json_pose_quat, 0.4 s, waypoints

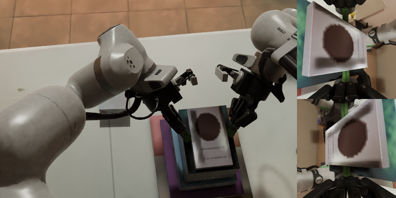R 429 -203 221, -64 49 -59, 69 2 -73, 0. L 428 -84 220, -62 -52 -59, -68 -2 73, 1. Camera 127 47 1104, 43 -4 -90, -9 -100 0
{"right": {"position": [0.429, -0.203, 0.221], "rotation": [0.440, -0.694, -0.561, 0.104], "gripper": 0.000}, "left": {"position": [0.428, -0.084, 0.220], "rotation": [0.442, 0.707, -0.543, -0.099], "gripper": 0.001}}

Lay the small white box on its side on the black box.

{"right": {"position": [0.431, -0.198, 0.219], "rotation": [0.443, -0.692, -0.560, 0.102]}, "left": {"position": [0.429, -0.090, 0.218], "rotation": [0.444, 0.706, -0.543, -0.094], "gripper": 0.000}}
